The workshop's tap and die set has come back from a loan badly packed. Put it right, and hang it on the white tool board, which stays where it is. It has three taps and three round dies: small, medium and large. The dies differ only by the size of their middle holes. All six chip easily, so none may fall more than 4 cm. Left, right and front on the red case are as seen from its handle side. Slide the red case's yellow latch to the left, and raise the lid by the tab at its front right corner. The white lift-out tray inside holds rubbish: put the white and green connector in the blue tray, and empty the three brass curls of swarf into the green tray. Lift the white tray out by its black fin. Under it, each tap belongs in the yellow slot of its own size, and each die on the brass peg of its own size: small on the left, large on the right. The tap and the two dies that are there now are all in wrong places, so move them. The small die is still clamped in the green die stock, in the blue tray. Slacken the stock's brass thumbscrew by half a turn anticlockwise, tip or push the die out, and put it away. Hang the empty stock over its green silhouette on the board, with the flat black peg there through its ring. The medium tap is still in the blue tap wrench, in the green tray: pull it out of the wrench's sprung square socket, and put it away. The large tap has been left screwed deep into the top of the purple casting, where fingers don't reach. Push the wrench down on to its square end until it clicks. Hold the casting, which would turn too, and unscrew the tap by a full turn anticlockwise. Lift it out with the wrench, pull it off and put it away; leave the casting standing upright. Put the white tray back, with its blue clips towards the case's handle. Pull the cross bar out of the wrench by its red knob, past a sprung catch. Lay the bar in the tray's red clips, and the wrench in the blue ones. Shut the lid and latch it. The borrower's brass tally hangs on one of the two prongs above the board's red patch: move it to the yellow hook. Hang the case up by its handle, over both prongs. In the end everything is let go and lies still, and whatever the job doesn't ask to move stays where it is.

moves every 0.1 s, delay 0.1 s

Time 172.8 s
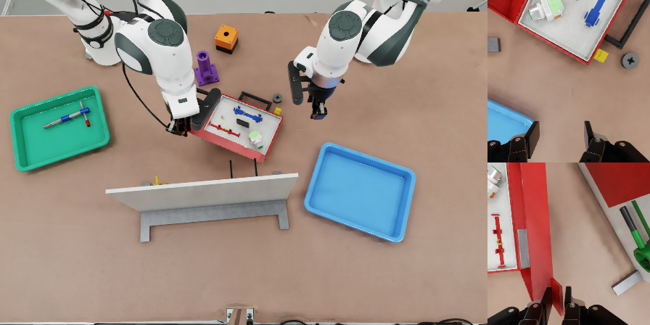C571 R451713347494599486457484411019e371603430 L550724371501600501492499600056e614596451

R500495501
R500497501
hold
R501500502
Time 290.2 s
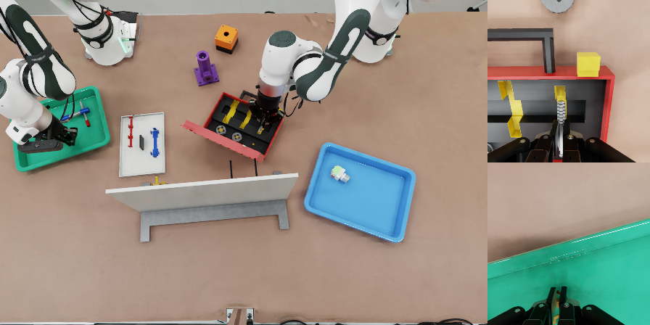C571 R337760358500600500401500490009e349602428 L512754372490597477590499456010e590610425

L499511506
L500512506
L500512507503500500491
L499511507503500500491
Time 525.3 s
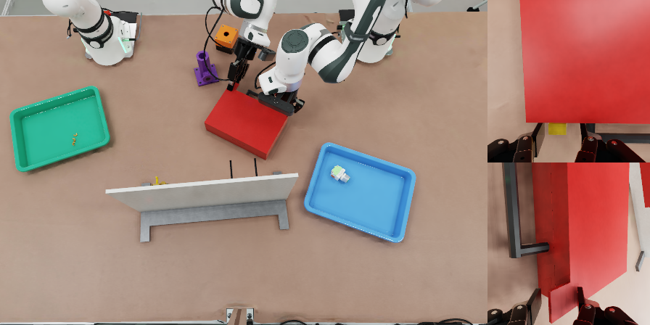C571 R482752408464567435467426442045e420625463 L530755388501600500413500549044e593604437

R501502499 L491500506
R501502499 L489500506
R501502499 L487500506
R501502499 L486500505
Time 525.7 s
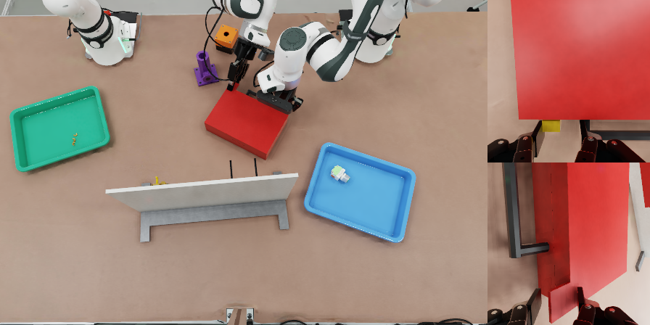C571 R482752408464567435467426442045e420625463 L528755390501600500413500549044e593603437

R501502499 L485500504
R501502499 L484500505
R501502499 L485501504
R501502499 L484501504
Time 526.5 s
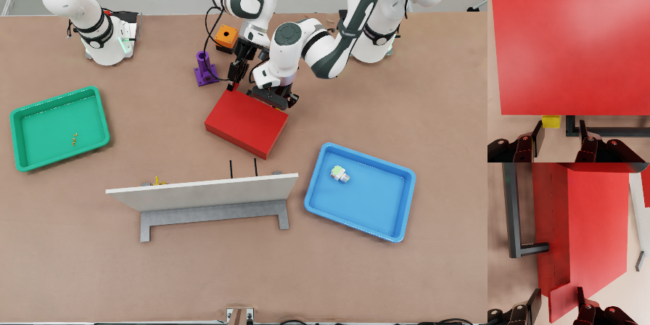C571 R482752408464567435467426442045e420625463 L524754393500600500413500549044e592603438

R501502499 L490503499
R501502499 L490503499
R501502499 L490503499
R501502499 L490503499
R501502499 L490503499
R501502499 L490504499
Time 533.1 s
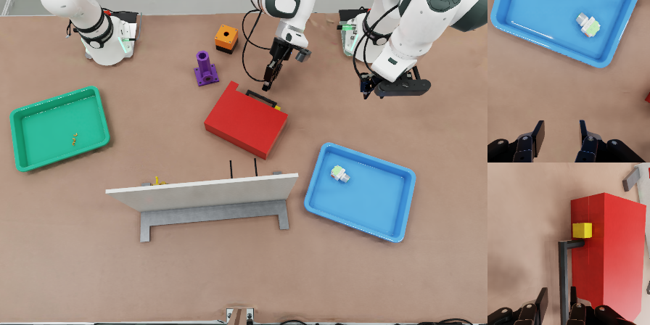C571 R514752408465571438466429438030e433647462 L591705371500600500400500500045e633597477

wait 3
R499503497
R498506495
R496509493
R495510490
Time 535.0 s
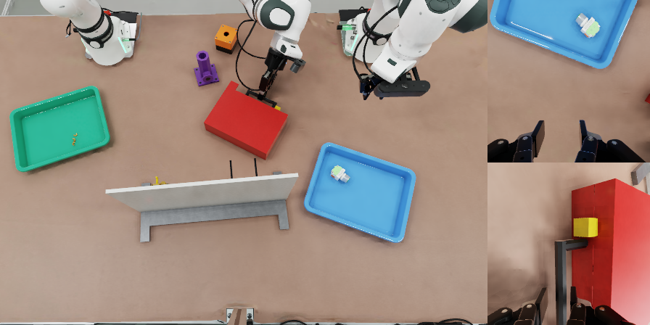C571 R510759403465571439467430437030e433647459 L591705371501600500400501500045e633597476

R502499495
R502499495
R501500495
R501500496
R500500498
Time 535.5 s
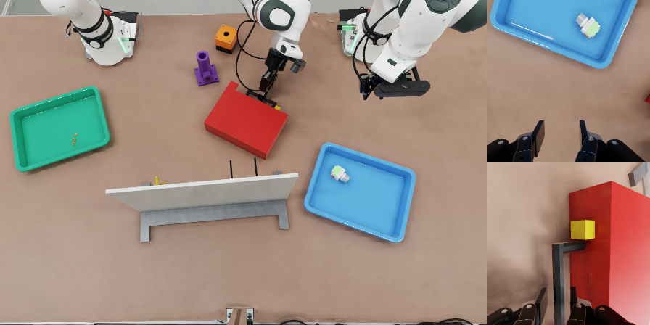C571 R510759401466571438466429438030e433647459 L591705371501600500400501500045e633597476

hold
hold
hold
hold
R500500501500500500470
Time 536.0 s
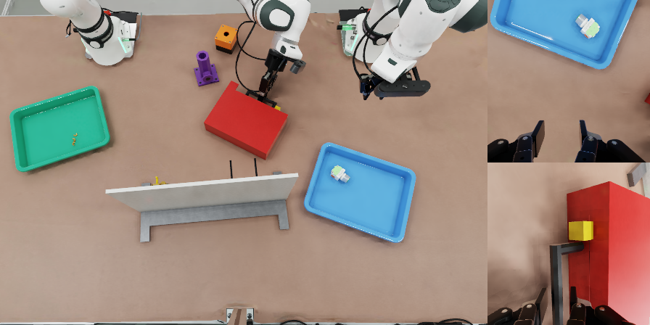C571 R510759401466571438466429438030e433647459 L591705371500600500400500500045e633597476

R500500501500501500470
R500500500500501500470
R500500500500501500485
R500500500500500500487
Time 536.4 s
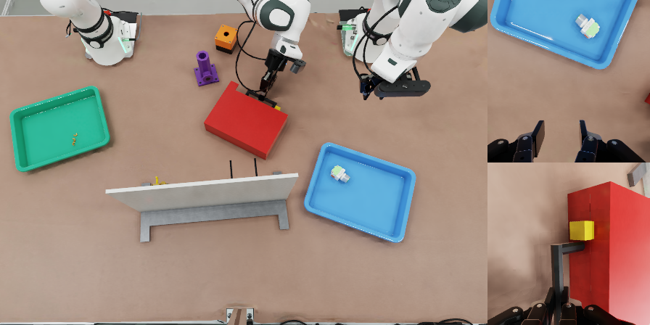C571 R510759401466571438466429438013e433647459 L591705371500600500400500500045e633597476

R500500500500500500487
R500500500500500500487
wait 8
R502492504504501498490
R505484508508501496490
R507473512514501492490
R509462516519500490490
R506453516523499488490
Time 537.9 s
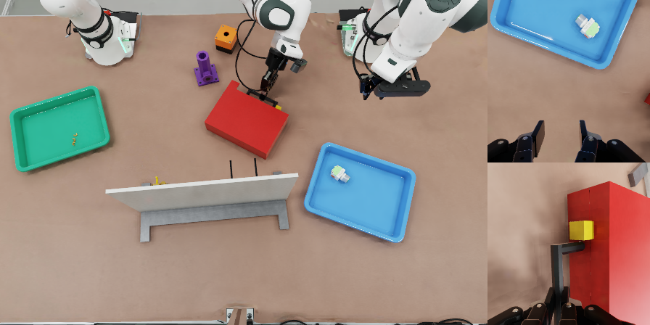C571 R512756402469576443462435435013e431643458 L591705371500600500400500500045e633597476

R503449516525499488490
R498448511526499487490
R495449507526498487490
R491452502526498487490
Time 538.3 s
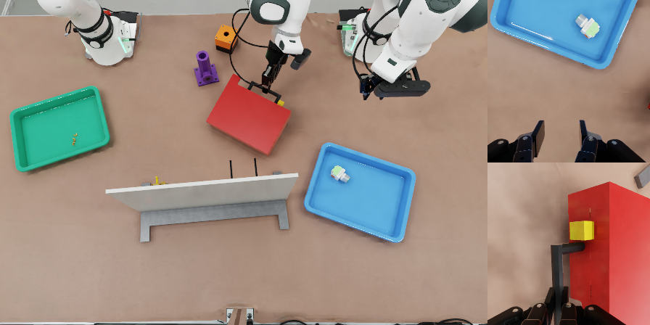C571 R514744402478589461454455423013e423631452 L591705371500600500400500500045e633597476

R489454499525497487490
R488456497525497487490
R487458495524497487490
R487461492524497487490
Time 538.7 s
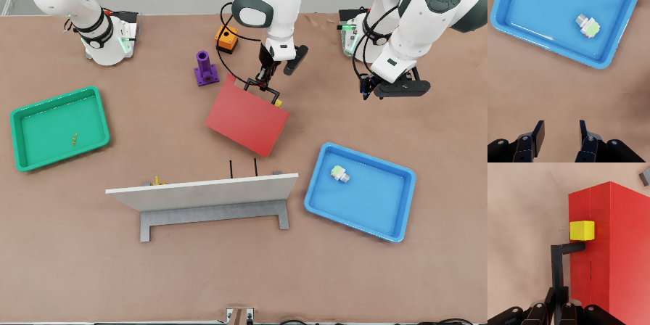C571 R510733397490598482450479416013e413620445 L591705371501600500400501500045e633597476

R486463490523497487490
R485465488523498487490
R485467486522498487490
R484470484522498487490
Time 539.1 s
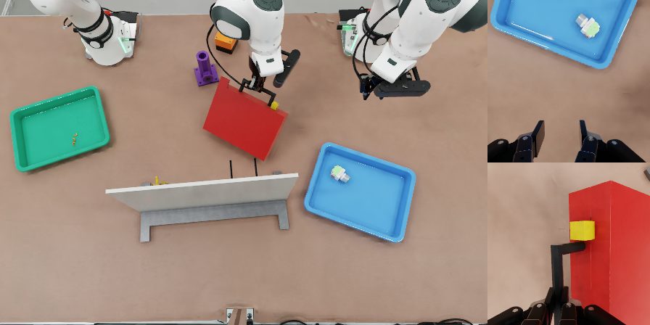C571 R506724390502600503449504414013e405615438 L591705371501600500400501500045e633597476

R483472482522498488490
R482475480522498488490
R482477478522497488490
R482480477522497488490
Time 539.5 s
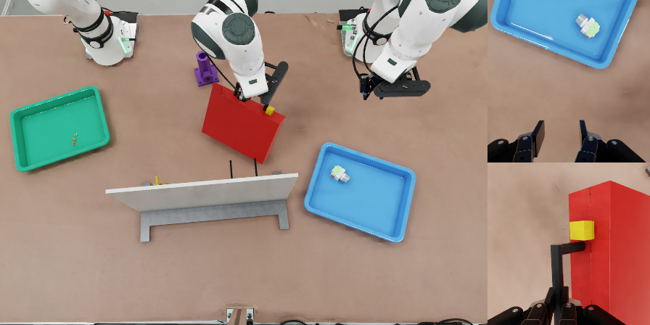C571 R501718382514596523451526417013e399613432 L591705371501600500400501500045e633597476

R482482475523497488490
R485486474522498488490
R489489473521498488490
R497493481516497491490
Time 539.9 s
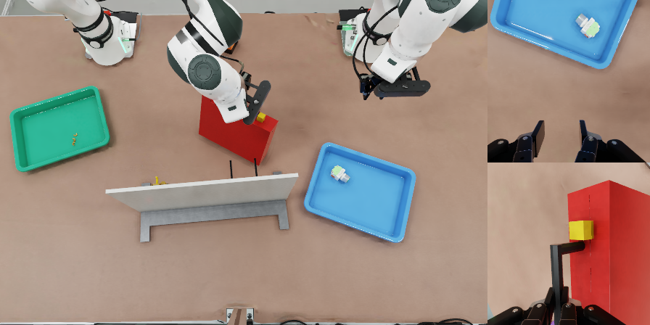C571 R493714374524588540455547424013e395615425 L591705371501600500400501500045e633597476

R500495484514497492490
R501497486513497492490
R504498490510497493490
R503499490510497493490
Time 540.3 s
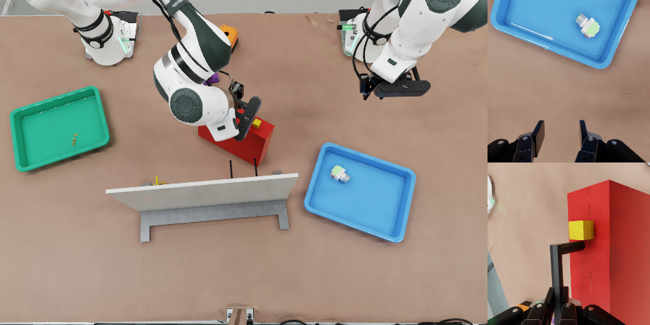C571 R490712369528582549457557429013e394618419 L591705371501600500400501500045e633597476

R504499490510497493490
R504500490510497493490
R505500492509498493490
R505500492508498493490
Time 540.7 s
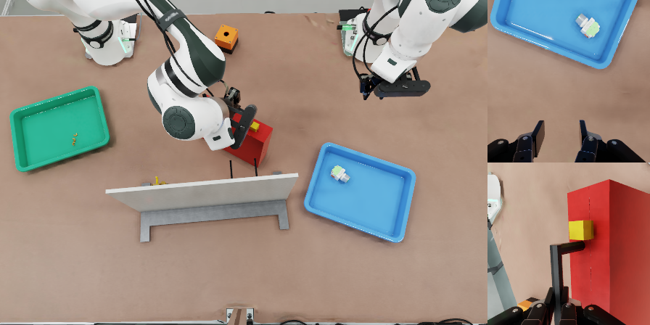C571 R489712366530578554459562433013e394621415 L591705371501600500400501500045e633597476

R505501493508498493490
R505501492508498493490
R505501492508498493490
R506501493508498494490
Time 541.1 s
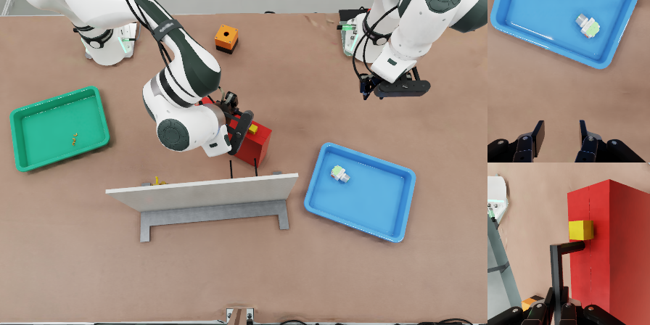C571 R488712364532575557461566435013e394623412 L591705371501600500400501500045e633597476

R507501495506498494490
R508501497505498495490
R509501499504498495490
R510501500504498495490
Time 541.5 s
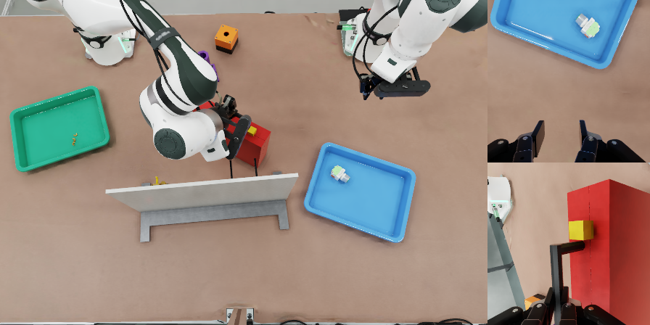C571 R487712363533574559462567437013e394624411 L591705371501600500400501500045e633597476

R510501500504498495490
R510501500504498495490
R510501500504498495490
R510501500504498495490
R510501500504498495519
R510501499503498496519
R510501500503499496519
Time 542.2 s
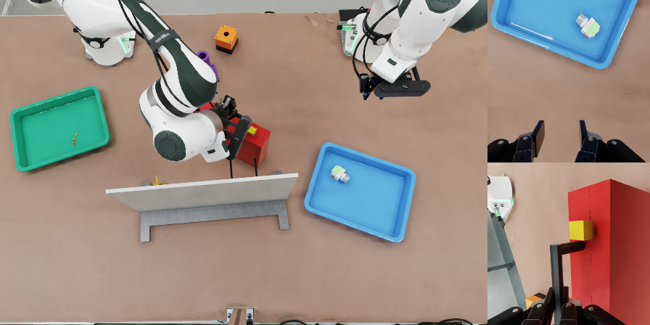C571 R487712363533573560462569438020e394625409 L591705371501600500400501500045e633597476

R510500500502499496511
R507496498501499496500
R504492496
R502491497
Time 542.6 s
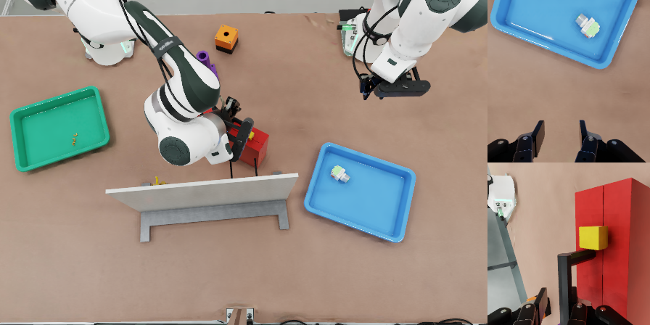C571 R489715363534571562465571439032e394628408 L591705371501600500400501500045e633597476

R501491498
R500492500
R500493501
R500493501
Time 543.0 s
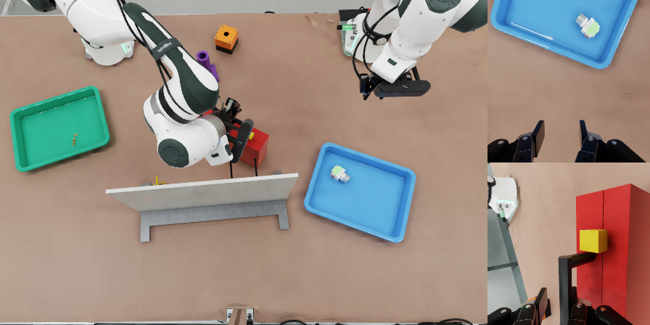C571 R490714363534570562466571438032e394628407 L591705371501600500400501500045e633597476

R492492494497501502500
R485491488494501504500
R480491485493501505500
R480493488493501506500
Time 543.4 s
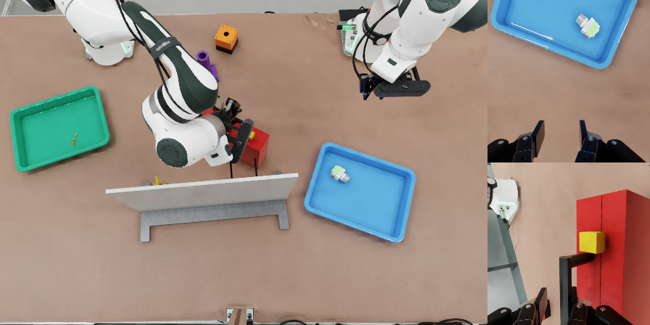C571 R489712360535572560466570437032e394627408 L591705371501600500400501500045e633597476

R481495491487501510500
R482499495482501513500
R485501498477501517500
R486503502474501518500
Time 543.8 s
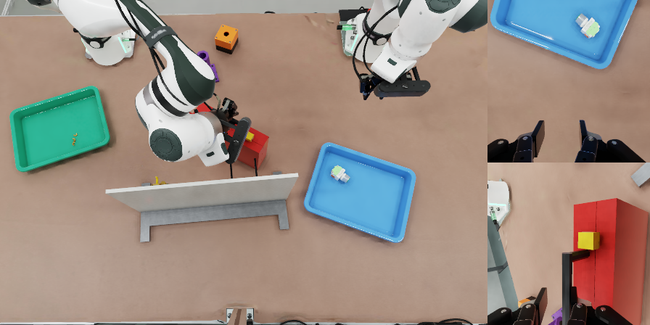C571 R487708356531580551462560429032e393624411 L591705371501600500400501500045e633597476

R485507505473502519500
R484510504473502519500
R481513503473502518500
R481513501473502518500
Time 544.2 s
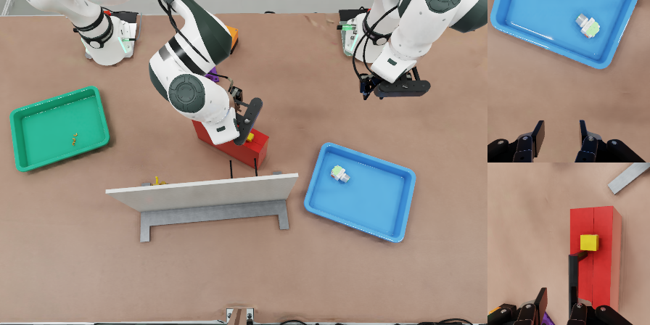C571 R489706357518594529455534418032e395617421 L591705371501600500400501500045e633597476

R481513501473502517500
R482511500473501517500
R483510500473501516500
R483508500474501516500
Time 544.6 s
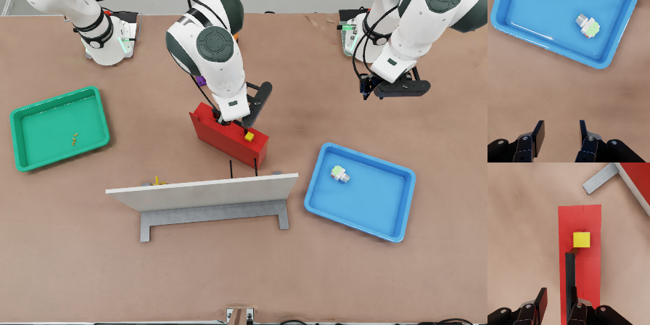C571 R488708358503600505451506413032e396613429 L591705371501600500400501500045e633597476

R484507500474500515500
R485506499473500515500
R486506498473499515500
R487506499473499514500
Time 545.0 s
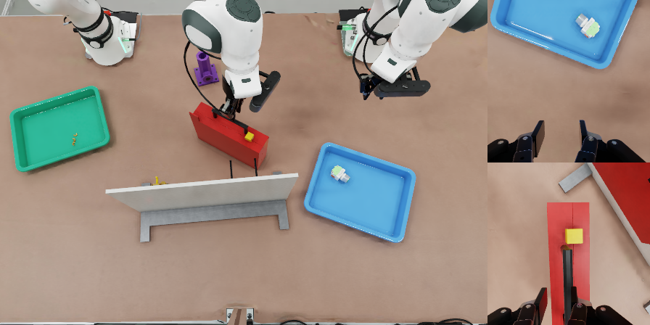C571 R487708358487597481451477416032e399612435 L591705371501600500400501500045e633597476

R489506499473499514500
R490505499474499514500
R490505498474498514500
R492506497474498515500
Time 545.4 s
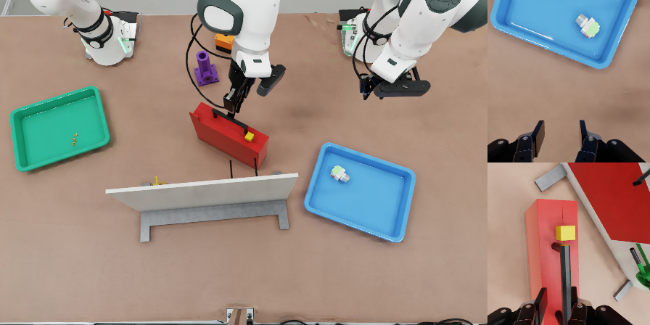C571 R486708359475588459455452425032e402612440 L591705371501600500400501500045e633597476

R493507495477498514500
R495509495479498512500
R497508493485498508500
R497506492490498505500
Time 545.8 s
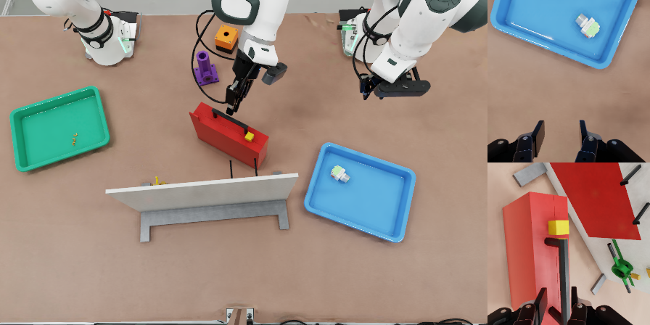C571 R485709361466576444461434435031e405614444 L591705371501600500400501500045e633597476

R497503491493498504500
R497501490494498503500
R498501491494498503500
R499502493495497503500
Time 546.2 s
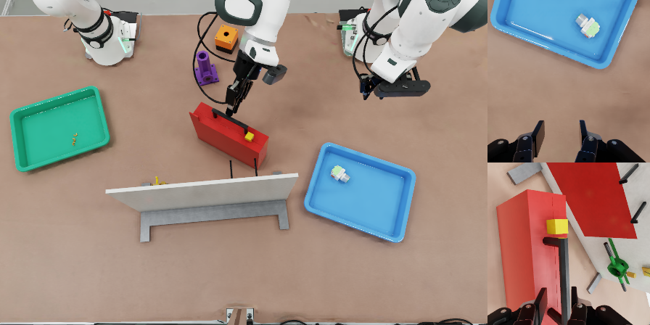C571 R484709359465574442462432437031e407615445 L591705371501600500400501500045e633597476

R500504496496498502500
R500505498497498501500
R500504499
R500503500
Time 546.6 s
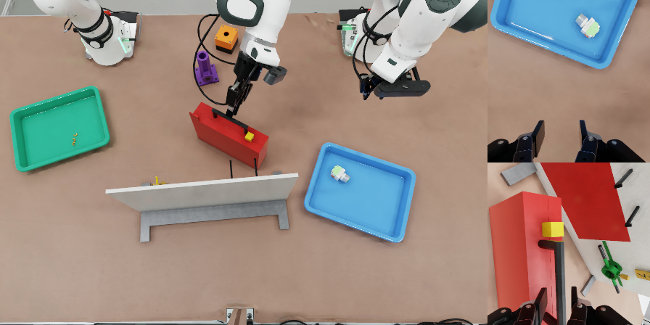C571 R485709358464570439465429439031e408615445 L591705371501600500400501500045e633597476

hold
hold
hold
R499499501
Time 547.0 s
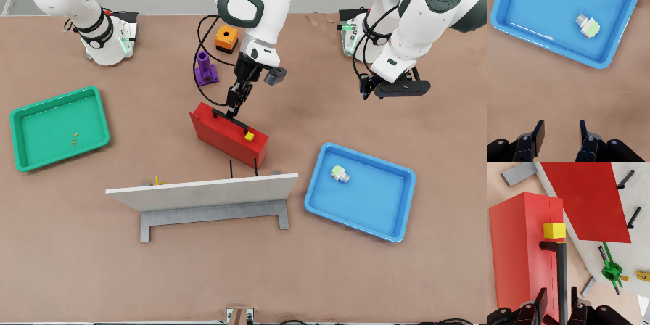C571 R485710358465570438465429439031e408615445 L591705371501600500400501500045e633597476

R498498501
R498498501
R498498501
R498498501
R498498501
R498498501
R499498501
hold
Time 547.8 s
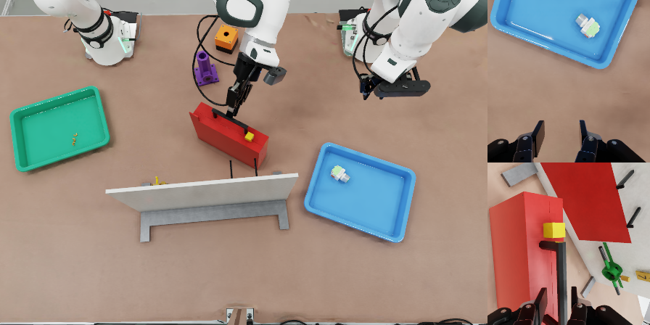C571 R484710358465571438465429439031e408615445 L591705371501600500400501500045e633597476

hold
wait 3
R499504495
R498507491500501501500
R497509489
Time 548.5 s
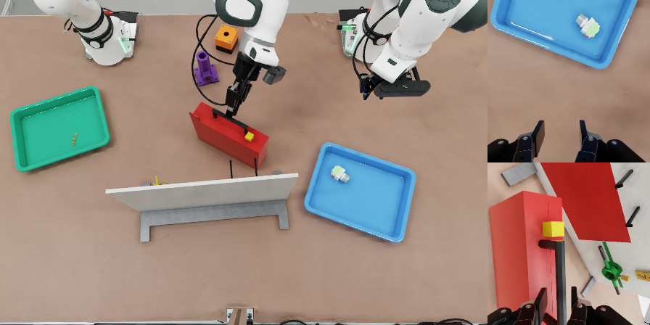C571 R484710358465571439465429439031e407615445 L591705371501600500400501500045e633597476

R497509488
R499510489
R500511490
R500512490
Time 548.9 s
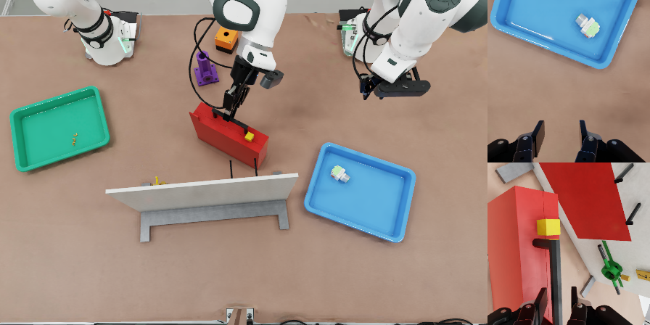C571 R482711356465571439464430439031e407615444 L591705371501600500400501500045e633597476

R500512489
R501512489
R502510490
R503508492
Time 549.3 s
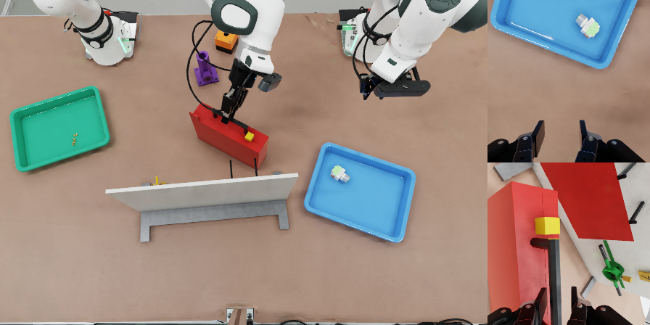C571 R481713355465571439464430438031e407615444 L591705371501600500400501500045e633597476

R504507493
R505506494
R505506494
R504506494
R504505494499501501468
R505503495499501500468
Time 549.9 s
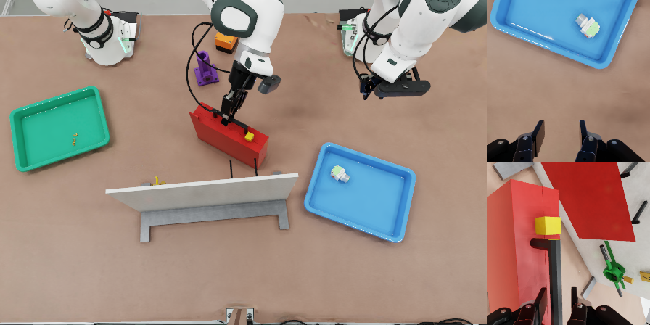C571 R481714354464571439465430438031e408615444 L591705371501600500400501500045e633597476

R505501496499501500469
R505499498500501500484
R504499499500500500487
R503499500500500500487
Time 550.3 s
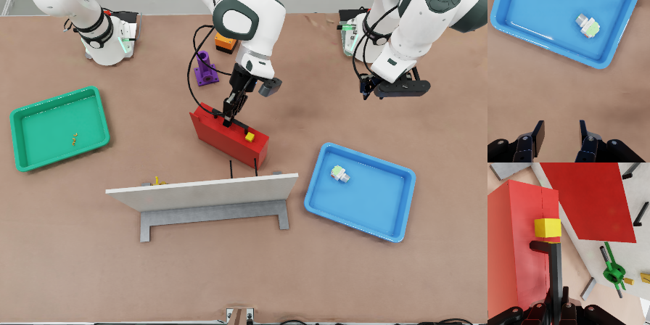C571 R481715353464570439465429439013e409616443 L591705371501600500400501500045e633597476

R503499500500500500487
R502499500
R502499500
R501499501
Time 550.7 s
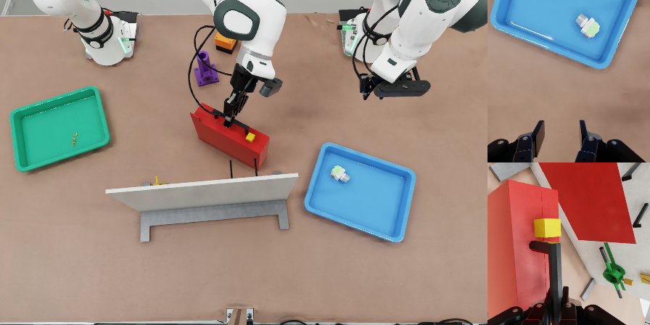C571 R482715353464570439465429439013e409617443 L591705371501600500400501500045e633597476

R501499501
R501499501
R501499501
R501499501
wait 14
R500491501
R500483501
R500475500
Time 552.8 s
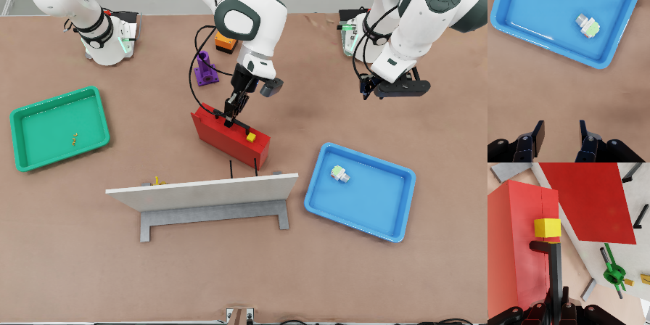C571 R483715353464571439464430439013e409617443 L591705371501600500400501500045e633597476

R499468497500498500490
R500465489500494500490
R499464483500490500490
R501466476501483499490
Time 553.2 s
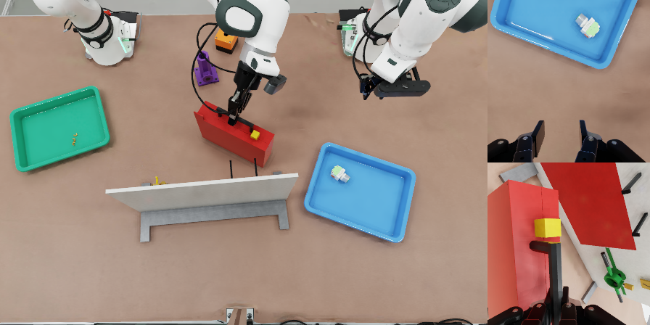C571 R486712353467572439467431435013e409617443 L591705371501600500400501500045e633597476

R503469470501478499490
R503471467500475499490
R502473466498473499490
R501474467496473500490
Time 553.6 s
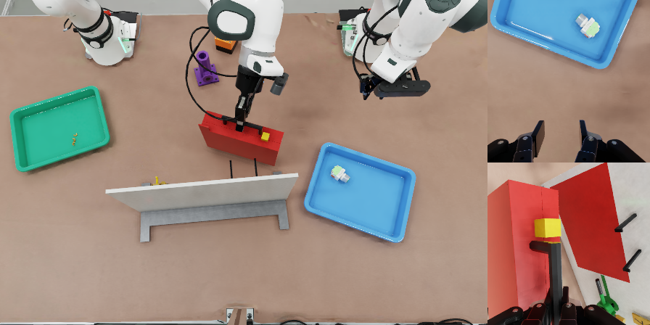C571 R492709344483575436482434427013e406615441 L591705371501600500400501500045e633597476

R502474468495472500490
R501475469494476500490
R500475470494480500490
R496476479495487500490
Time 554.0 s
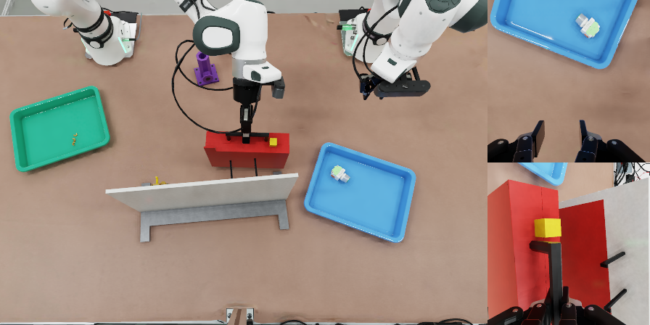C571 R497708334500573432500432427013e404614438 L591705371501600500400501500045e633597476

R495477480496491500490
R495479481496495500490
R496480481496496500490
R497481483496497500490
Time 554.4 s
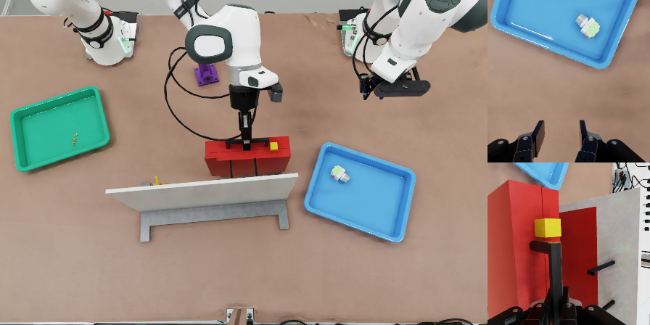C571 R496707330504573432505432427013e403615436 L591705371501600500400501500045e633597476

R498481482496497499490
R500481481497498499490
R501482480497498499490
R501482480497499499490
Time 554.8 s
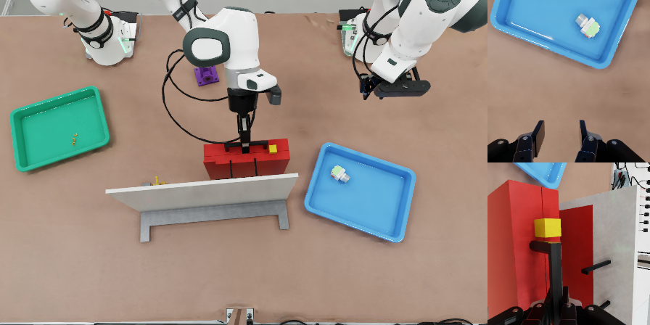C571 R496706327504573431506431428013e403615435 L591705371501600500400501500045e633597476

R501484481497499499490
R502484482498499498490
R501485485
R501484488
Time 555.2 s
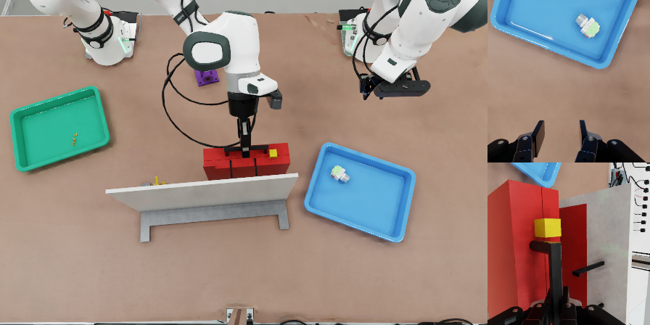C571 R496706324504572431506431428013e404616434 L591705371501600500400501500045e633597476

R500484490
R500484492
R500484493
R500484493
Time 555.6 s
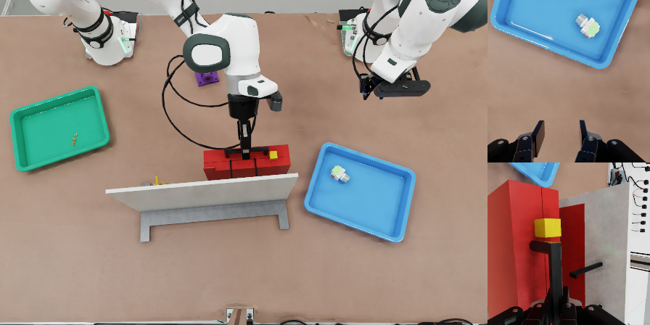C571 R496706323504572431506431428013e404616433 L591705371501600500400501500045e633597476

R500485494
R499488497
R498492500
R498496503
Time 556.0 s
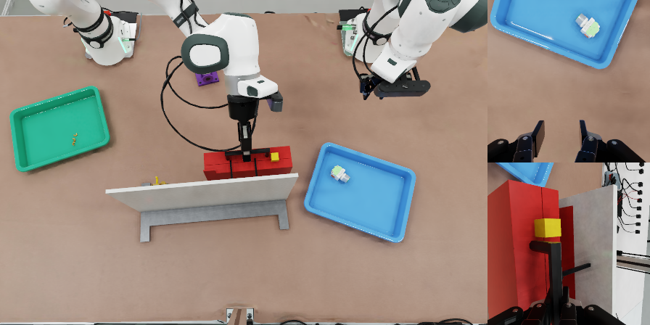C571 R496703320506571430505430429013e404616432 L591705371501600500400501500045e633597476

R498498505
R497499505
R496500504
R495500503
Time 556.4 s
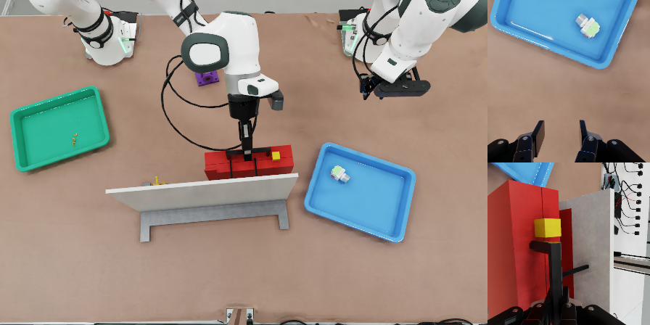C571 R497702321506571430505430429013e403616432 L591705371501600500400501500045e633597476

R495500502
R496500501
R497500500
hold
